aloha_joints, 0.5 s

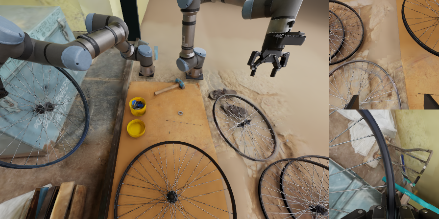R joints -100 -132 -38 -54 51 -83, 823 -673 502, 46 -71 -53, 59 -20 78, 13. L joints -50 -82 -93 -72 73 37, 534 405 447, 47 2 -88, 1 -100 -1, 88. Camera 1025 -19 831, -58 -1 -81, -6 100 3
[-0.864, -1.430, -1.631, -1.255, 1.271, 0.638, 1.00, -1.746, -2.297, -0.660, -0.938, 0.896, -1.446, 0.15]

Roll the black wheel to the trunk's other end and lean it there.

[-0.864, -1.430, -1.631, -1.255, 1.271, 0.638, 1.00, -1.759, -2.311, -0.636, -0.955, 0.913, -1.444, 0.41]
